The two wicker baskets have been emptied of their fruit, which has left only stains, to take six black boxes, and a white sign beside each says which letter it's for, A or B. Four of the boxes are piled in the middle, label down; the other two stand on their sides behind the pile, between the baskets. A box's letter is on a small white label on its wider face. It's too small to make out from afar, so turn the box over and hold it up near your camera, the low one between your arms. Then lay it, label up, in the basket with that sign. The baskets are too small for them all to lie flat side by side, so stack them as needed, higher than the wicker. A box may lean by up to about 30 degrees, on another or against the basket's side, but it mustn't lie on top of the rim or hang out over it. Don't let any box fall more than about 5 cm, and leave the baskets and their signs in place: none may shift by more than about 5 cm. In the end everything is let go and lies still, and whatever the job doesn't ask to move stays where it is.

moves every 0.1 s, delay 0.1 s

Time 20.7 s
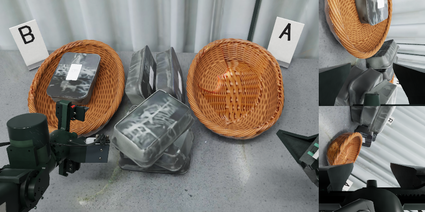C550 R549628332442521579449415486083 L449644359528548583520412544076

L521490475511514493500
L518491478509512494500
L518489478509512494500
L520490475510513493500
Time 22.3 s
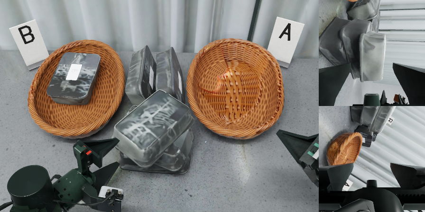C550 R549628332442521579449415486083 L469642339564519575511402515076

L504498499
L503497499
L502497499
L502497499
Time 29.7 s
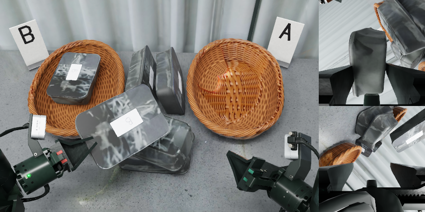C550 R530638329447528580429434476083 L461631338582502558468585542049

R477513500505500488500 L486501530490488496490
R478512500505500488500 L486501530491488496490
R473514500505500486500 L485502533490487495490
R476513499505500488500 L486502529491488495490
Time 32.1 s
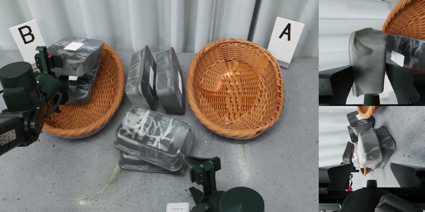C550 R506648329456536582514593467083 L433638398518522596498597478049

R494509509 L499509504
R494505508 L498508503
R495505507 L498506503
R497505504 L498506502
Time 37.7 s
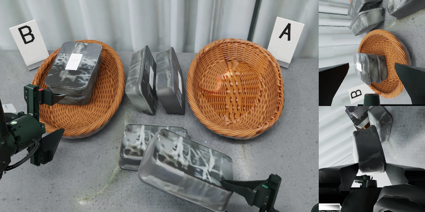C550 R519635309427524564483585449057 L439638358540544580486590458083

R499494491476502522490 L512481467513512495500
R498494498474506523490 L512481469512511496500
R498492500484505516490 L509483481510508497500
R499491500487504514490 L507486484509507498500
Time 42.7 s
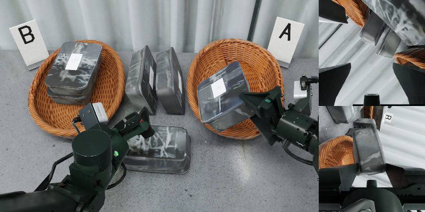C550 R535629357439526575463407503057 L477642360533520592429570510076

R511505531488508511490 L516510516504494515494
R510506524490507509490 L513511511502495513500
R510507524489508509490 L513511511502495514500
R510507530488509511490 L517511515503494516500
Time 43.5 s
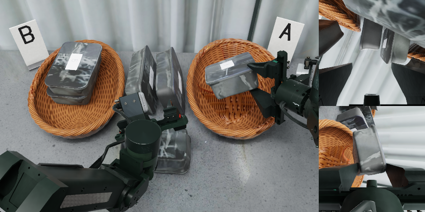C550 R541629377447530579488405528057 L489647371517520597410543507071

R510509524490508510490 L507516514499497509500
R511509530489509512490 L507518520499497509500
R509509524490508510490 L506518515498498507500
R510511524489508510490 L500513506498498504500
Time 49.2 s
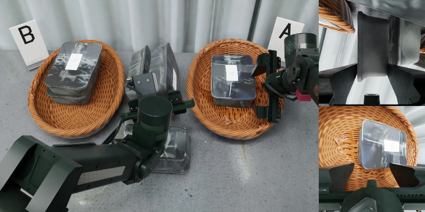C550 R550656389471579553508446584079 L489645381513524596405531505049

R504474488507498500500 L490479474502508493490
R503475482508497500500 L489486469501511492490
R502474483509496501500 L489487469501511492490
R500474481513495501500 L491485469501512491490
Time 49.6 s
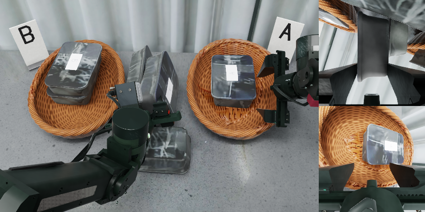C550 R551650381469577556506443582079 L484642370524525594408537514049

R499476476515494502500 L491486467501513490490
R498476476516494502500 L491488467501513491490
R498475476517493501500 L491488466500513491490
R497475473518493501500 L491488465500514491490
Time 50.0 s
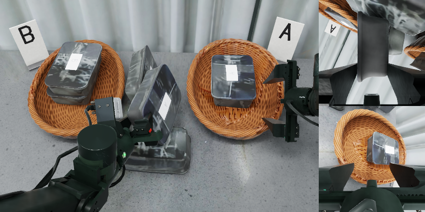C550 R551645370462568563504433574079 L479640357540524588415546526049

R497476474518493502500 L491489466499513491490
R497475474518493502500 L491492465498514492490
R497475472518494502500 L491493464497514493490
R497475472518494501500 L492493465497514493490
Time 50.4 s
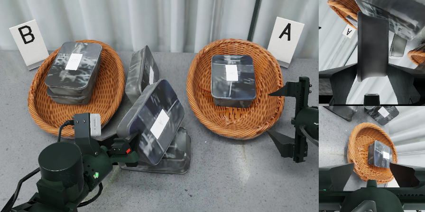C550 R550641357455556570502422563079 L475638344556523580425556536049

R497475472519494501500 L492493464497514493490
R497476471519494501500 L491494463497514493490
R497476472518494501500 L492495465497514494490
R498479484514495500500 L497495476498510496490
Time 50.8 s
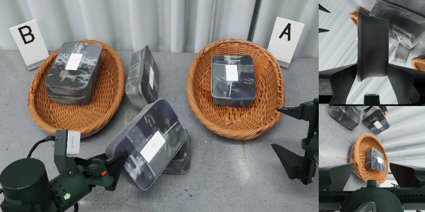C550 R550636344449541576502413549079 L470637331569522569437564543049

R498481487512496500500 L498496480499509497490
R498483486511497500500 L496495481500508498490
R498483486511497500500 L496495481500508498490
R498484489510497500500 L498496484500507498490
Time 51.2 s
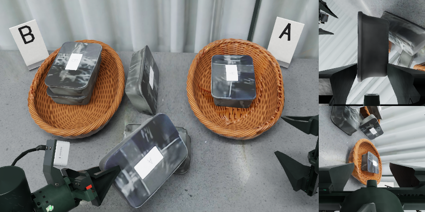C550 R550633337446532577503409540079 L468637324576522561444569546049

R498485491509498500500 L499496486500506499490
R498486492508498499500 L500496488501505499490
R499487493507498499500 L500495490502505499490
R499487494507498499500 L499495491502505499490
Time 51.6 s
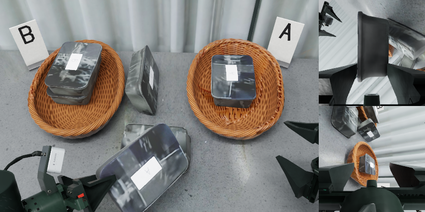C550 R549632334444528578503407535079 L467637320579522557447571546049

R499487494508498499500 L499495490502504499490
R499487494508498499500 L500494490502504499490
R499488497506498499500 L501494493502504499490
R499489499505499499500 L501496496502503499490
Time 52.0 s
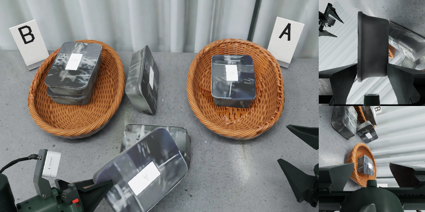C550 R549631331443524579504405532079 L466637317581522554449572547049

R499490500504499499500 L502494498503502500490
R500490501504499499500 L502493499504502500490
R500490501504499499500 L502494499504502500490
R499491501504499498500 L502493499504502500490
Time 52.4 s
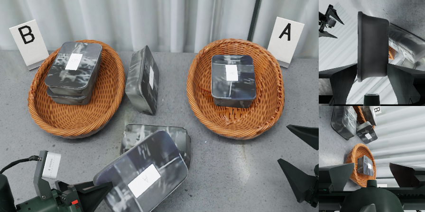C550 R549630331443524578504405532079 L466637317582522553450573547049

R499493500504500499500 L501494499503501500490
R500495500503500499500 L501496499
R501498500 L501498500
R500499500
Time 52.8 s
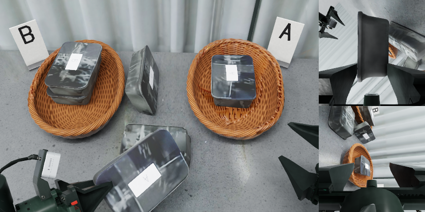C550 R549628331443522579503404528079 L467636316582520553450572549049

hold
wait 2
R496500501501495498500 L504498504498502497490
R493500502503491497500 L508497508496504494490
R489501503505486496500 L512495512494507491490
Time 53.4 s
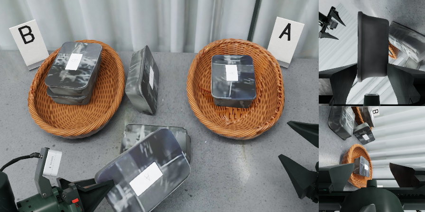C550 R549628332440521577501404527079 L468636317584520551453573549049

R486500503506483495500 L514493514493508489490
R484499503507481495500 L516492516491509489490
R483500502507480495500 L517491517490510488490
R482501502508480495500 L517492517488511488490
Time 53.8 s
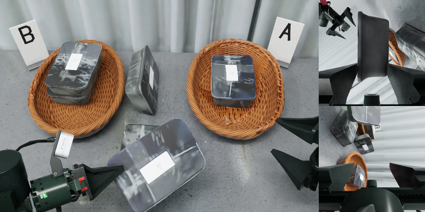C550 R544627334426520565490402519079 L473634324591513540468583545049

R482501502509480495500 L517493516488511489490
R483502501509479496500 L517493516487511490490
R483502501508479497500 L517493516487511490490
R483502500508479498500 L517494515486512491490
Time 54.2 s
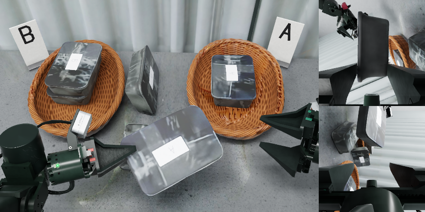C550 R538627336413518546481402504079 L480631331597504525486593535049

R482502499509479499500 L516494515486512491490
R482503498509480499500 L509497509490507495490
R481502497508481500500 L503500503495502498490
R478502497507484501500
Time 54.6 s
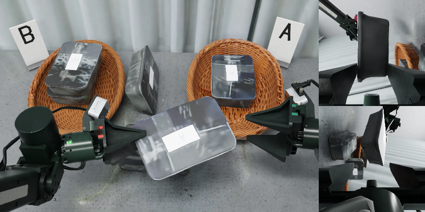C550 R533627338404517524479403488079 L485629335599498513499597525049

R475502497506487502500 L500503500
R474502499504492501500 L500504501
R477502501501496501500 L500504501
R482501503 L500503500
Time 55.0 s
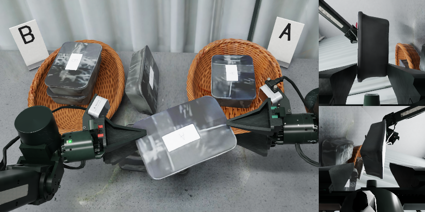C550 R523629338402516510482404477079 L485629335599498513499597524049

R488500503 L500502500
R490500502
R491501501497500502500
R491501501
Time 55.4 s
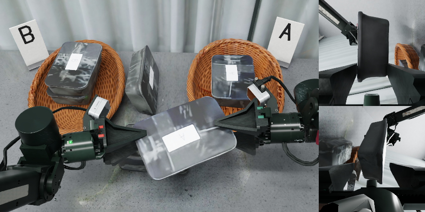C550 R519629339402516509482405476079 L485629335599498513499597523049

R492500501
R491499501
R491500501
R493501501
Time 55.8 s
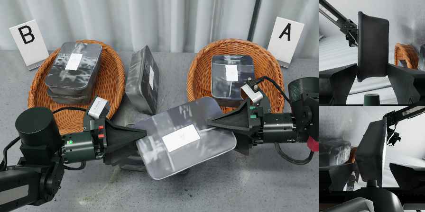C550 R515629339402515509483404477079 L485629335599498514499597523049

R496501501499500500460
R499501500499500500460
R499502499499500500460
R500502499499500500460
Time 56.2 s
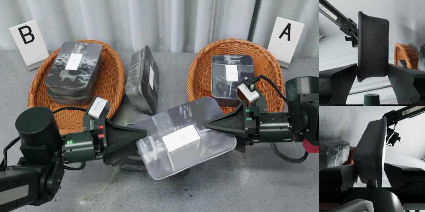C550 R514629339401515509484404477053 L485629335599498514499597523049

R500502500499500500460
R500501500499500500460
hold
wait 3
L499500500500500500532
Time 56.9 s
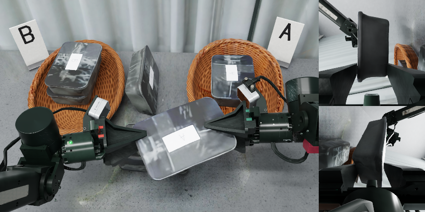C550 R514629339401515509484404477052 L485630335599498513499597522049

L498500500500500500532
L490500499500500500527
L482500498500500500508
R502499504500504500490 L476502499501498501500
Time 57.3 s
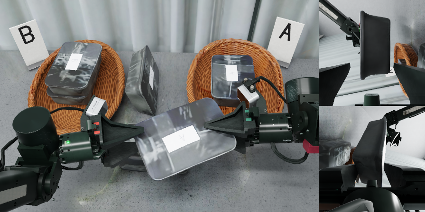C550 R514630339402516509483404478052 L483629335599498514499597523079

R504500509499509499490 L474504500503497502500
R507498517500515498490 L479506505505493504500
R509496522500518498490 L485507509507491506500
R511496525500520498490 L493508515510487508500
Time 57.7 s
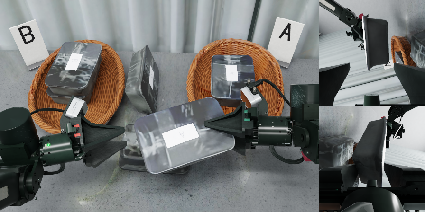C550 R515631342404518520479404482052 L474630337598500521494596528079

R512497525499522498490 L497509520511485509500
R513497525499522498490 L499509522511484510500
R513496526499523498490 L500509522511484511500
R513497525499523498490 L500509522511484512495
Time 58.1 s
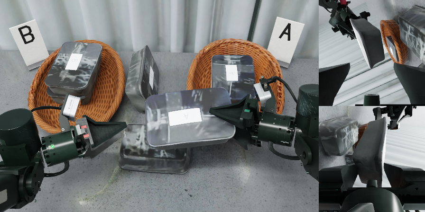C550 R519632350413522544472404492052 L473633344592508539476590537079

R513497524499523498490 L499509522510484512495
R513497524499522498490 L499509522509484513495
R514496525499523498490 L499508522509484513500
R514496525499523499490 L498509522508484514500
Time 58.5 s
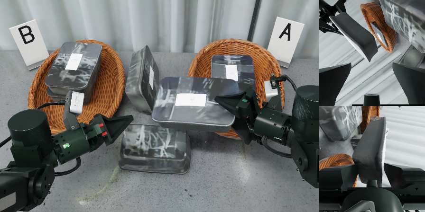C550 R523633358429527565468405504052 L473636352580516558455579540075

R515495524499523499490 L498509523507484515500
R515494524499523499490 L498509524506484516500
R515495524499523500490 L498510525505484516500
R515497524499524500490 L497511524503484516500
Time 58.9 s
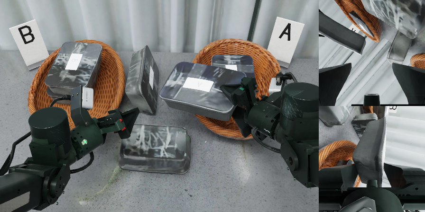C550 R527633367452532582469407518052 L473640362561525575431563535074

R516499524498524500490 L497511524502485516500
R517498523498524500490 L497511524501485517494
R518499523498524501490 L497511524500485517494
R517499522498524501490 L497513524499486516500
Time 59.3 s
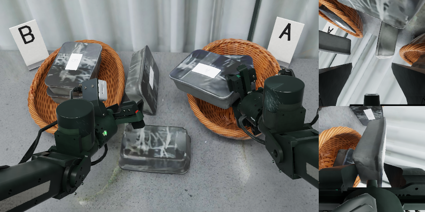C550 R530634374472535589473408528052 L473642370542532585416548524071

R517499521498524501490 L497515525498487515500
R517499521498524501490 L498520526498489512500
R518500520498524501490 L500522527498492509500
R518501519498524502490 L499516517498495505500
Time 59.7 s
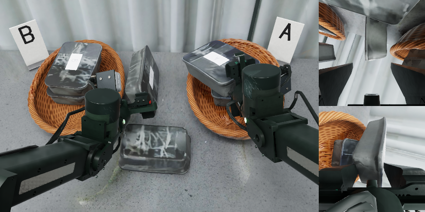C550 R534635382497539592483409538052 L473647380524539589406532511069

R518500519498524502490 L499506506
R517501518499524502490
R517503516498523501490
R515509512498520501490 L500502500
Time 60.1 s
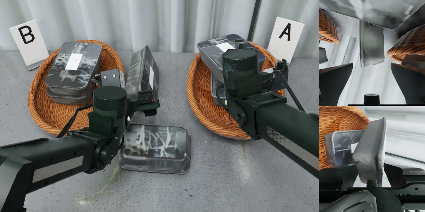C550 R538636390521542588495410544052 L473650382520540589405530508069

R513513509499516501490 L500502500
R510510504500511500490 L500502500
R507508501501507500490
R506505501502505499490
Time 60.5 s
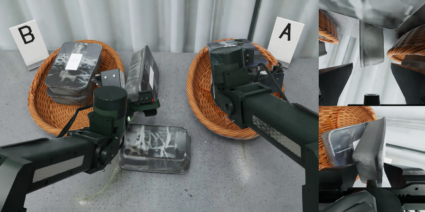C550 R540641393533545583503412547052 L473650382520541589405529507069

R505506502502504499490
R505507501502504499490
R505506500502504499490
R505505500502504500490
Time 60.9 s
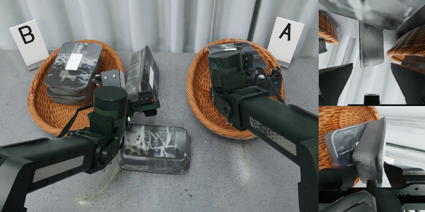C550 R540644394534545583503412547052 L473650382519541589405529507069

R504505500502503500490
R504505500502503499490
R504504500501503499490
R504502499
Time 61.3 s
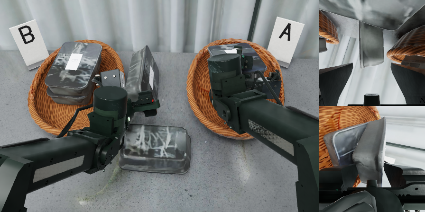C550 R541645394534544583504411545052 L473650382519541589405529507069

R504502499
R504502499
R504502499
R504502499
R503502499
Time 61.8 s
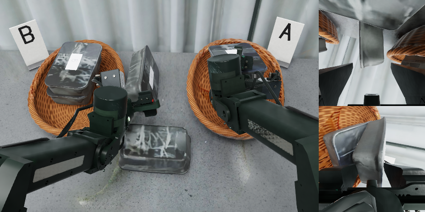C550 R541645394535543583505411545052 L473650382519541589405529507069

R502502499
hold
hold
hold
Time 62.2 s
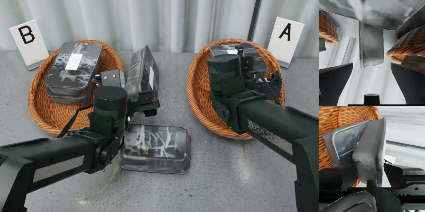C550 R541645394536543583505410544052 L473650382519541589405529507069

R500501500499500499514 L502504512
R500500500499500500506 L504507524
R501501502494500502523 L504510525
R501498506491499505518 L503510521
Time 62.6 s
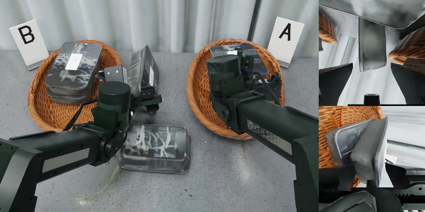C550 R542647394537545581504412547063 L474652388519541589405530507069

R500502506488499507513 L503507514
R502508505487500508500 L502506510
R501513503486500508500 L501503505500501500460
R500515502486499508500 L500502502500501500460
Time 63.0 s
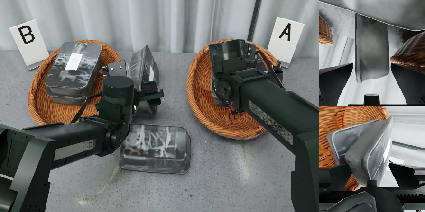C550 R542648396533561572511422561079 L475655394519541589405530506055

R497509496491499505500 L499500500500501500460
R494504490496499503500 L500500500500501500460
R491495487 L500500500500501501460
R487489483 L500500500500501501460
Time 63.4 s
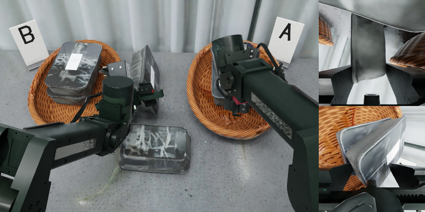C550 R543652393532569565514428569079 L475655394519541589405530507047

R488482481503498502500 L499493497
R491475480504497501500 L499486495
R495472478507494500505 L497477488
R497472475508490499505 L497469483
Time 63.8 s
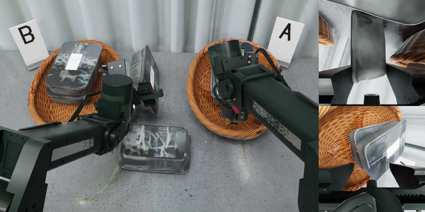C550 R540648385530568567512428569080 L474653392519542589405529507047

R499476475509487499500 L498468476502502497490
R500479476511484500500 L498473471502504496490
R499483483509486500500 L498481475501504496490
R500483486510487500500 L498486473501506495490
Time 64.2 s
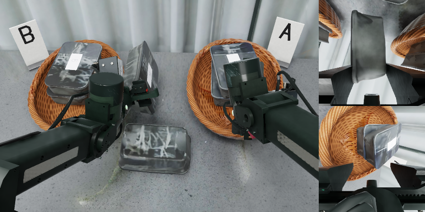C550 R541643374520563575500423564083 L473642383523541588406531510047

R500483482510486500500 L497489468502507493490
R500483482510486500500 L497488468502507492490
R500481483511486500500 L499487468503508491490
R499482482511486501500 L499489466503510491490
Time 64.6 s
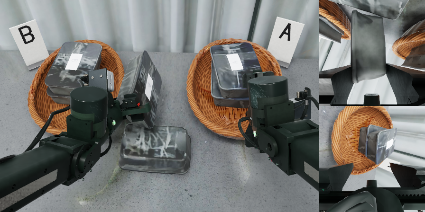C550 R543640365508556582491418557083 L472640371533540586409538518047

R499482481510486501500 L499491464503510491490
R500482480511485501500 L499491464502510490490
R500482479511485501500 L499491463502511490490
R499482480511485501500 L499492463501511490490
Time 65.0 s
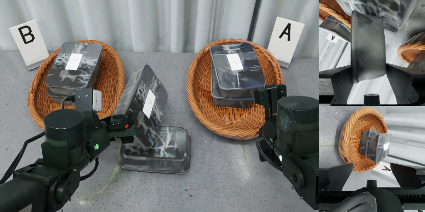C550 R545638356494549587484414548083 L471640356548535581417548528047

R498481480511485502500 L499493463501511491490
R499481478511485502500 L499493462501511491490
R499481478511485502500 L499494462500511491490
R499481478511484502500 L500494462499511491490
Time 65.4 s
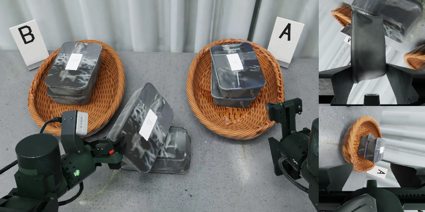C550 R547636347479541589480409537083 L469639342561530573427557538047

R499482477511484502500 L499496461498512491490
R498482479511485502500 L499497463498511492490
R496484486509489501500 L501497474499508495490
R496485488508491501500 L501497479499507496490
